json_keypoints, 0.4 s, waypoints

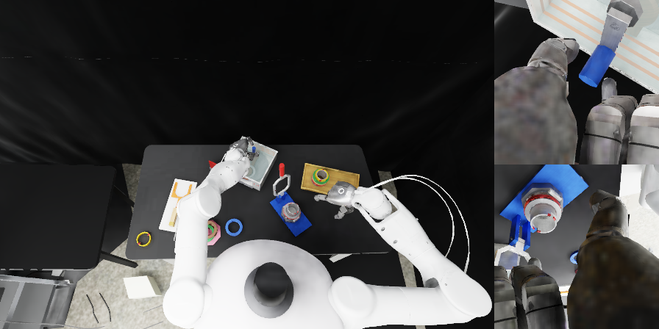R 345 -272 238, 1 0 -100, -74 -67 0, 84, tips -53 -54 197, -49 -151 196, -18 -80 94, 2 -80 88, 23 -81 82. L 671 25 127, 24 -48 -84, 89 45 0, 43, tips -44 75 196, -42 126 197, -17 77 97, 3 78 91, 24 78 85. Camera 8 50 1295, 45 1 -90, 0 -100 -1
{"right": {"points": [344.8, -271.5, 357.6, 384.1, -236.9, 237.7, 306.7, -306.3, 237.4], "thumb": [-52.6, -54.0, 196.8], "index": [-49.1, -151.2, 196.1], "middle": [-18.3, -79.7, 94.0], "ring": [1.8, -80.4, 87.7], "little": [23.1, -80.9, 81.7]}, "left": {"points": [641.7, 83.5, 227.8, 699.1, 39.8, 126.8, 642.6, 11.0, 127.1], "thumb": [-43.6, 74.6, 196.1], "index": [-42.1, 126.2, 197.0], "middle": [-17.2, 77.3, 97.4], "ring": [2.6, 77.6, 91.5], "little": [24.0, 78.4, 84.9]}}

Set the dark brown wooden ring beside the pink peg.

{"right": {"points": [344.8, -271.6, 357.5, 384.9, -236.2, 237.7, 305.8, -306.9, 237.3], "thumb": [-52.4, -54.6, 196.9], "index": [-48.9, -150.7, 196.2]}, "left": {"points": [641.7, 82.8, 265.9, 700.2, 39.6, 164.9, 641.3, 9.6, 165.2], "thumb": [-43.3, 75.1, 196.0], "index": [-41.8, 125.4, 196.8]}}
